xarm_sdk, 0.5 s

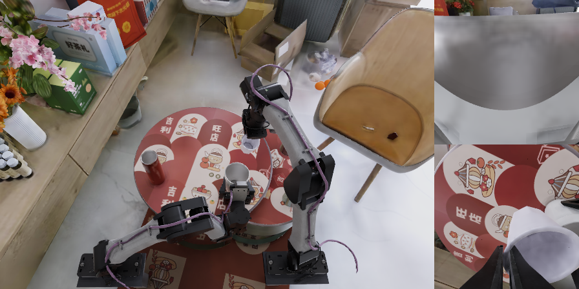R 395 -160 231, 18 7 -98, -98 -10 -19, 5. L 293 -118 60, 100 1 0, 1 -100 -1, 80. Camera -129 -27 975, 54 -2 -84, -1 -100 2
right.set_servo_cartesian([394.6, -160.3, 230.9, -169.2, 2.9, -83.7])
right.set_gripper_position(49)
left.set_servo_cartesian([293.1, -118.3, 60.3, -93.8, -89.4, -85.9])
left.set_gripper_position(757)

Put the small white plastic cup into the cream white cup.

right.set_servo_cartesian([307.3, -120.4, 230.0, -172.8, 2.1, -75.7])
right.set_gripper_position(0)
left.set_servo_cartesian([293.4, -118.3, 60.4, -94.8, -89.4, -84.8])
left.set_gripper_position(363)
